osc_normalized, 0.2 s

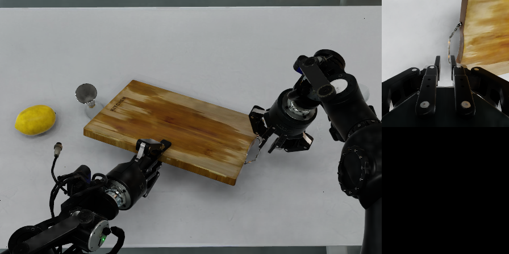R 401 -151 147, -15 20 -97, 50 86 10, 18. L 388 61 153, 67 -49 -56, 59 -11 80, 20. Camera 87 7 1209, 31 0 -95, 0 -100 0

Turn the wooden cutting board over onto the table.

[0.067, -0.120, 0.072, 0.038, -0.071, 0.017, 0.33, 0.033, -0.021, 0.021, 0.064, 0.061, -0.032, 1.00]
